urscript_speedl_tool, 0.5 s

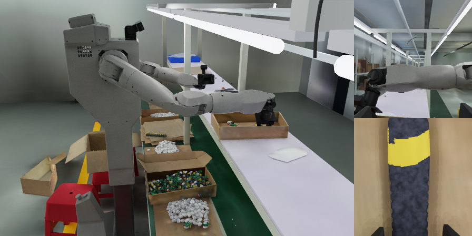R 478 641 1612, 6 86 51, 100 -6 -2, 43. L 207 443 2003, 19 -46 -87, -98 -2 -20, 64. Camera 1115, 0 34 94, 100 0 0

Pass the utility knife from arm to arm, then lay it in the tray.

speedl(in_tool([0.042, -0.038, -0.207, -0.26, 0.34, -0.16]), a=5) # right
rq_move(131) # right
speedl(in_tool([0.000, 0.000, 0.000, 0.00, 0.00, 0.00]), a=5) # left
rq_move(71) # left
